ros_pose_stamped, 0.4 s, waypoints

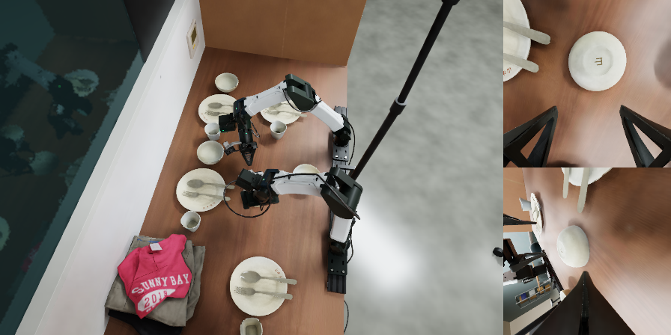R 384 -49 67, -25 70 -66, 30 -60 -75, 0. L 323 128 81, 15 -22 -96, -92 -39 -6, 88. Camera 255 695 1252, 8 -52 -85, -99 -16 0
right_pose: {position: {x: 0.3842, y: -0.0486, z: 0.0674}, orientation: {x: -0.892, y: -0.193, z: 0.054, w: 0.406}}
right_gripper: {position: 0.0000}
left_pose: {position: {x: 0.3228, y: 0.1280, z: 0.0812}, orientation: {x: 0.824, y: -0.551, z: 0.126, w: 0.049}}
left_gripper: {position: 0.0880}

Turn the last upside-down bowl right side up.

right_pose: {position: {x: 0.3683, y: -0.0300, z: 0.0576}, orientation: {x: -0.884, y: -0.167, z: 0.085, w: 0.429}}
left_pose: {position: {x: 0.3073, y: 0.1257, z: 0.0686}, orientation: {x: 0.820, y: -0.558, z: 0.107, w: 0.074}}
left_gripper: {position: 0.0878}
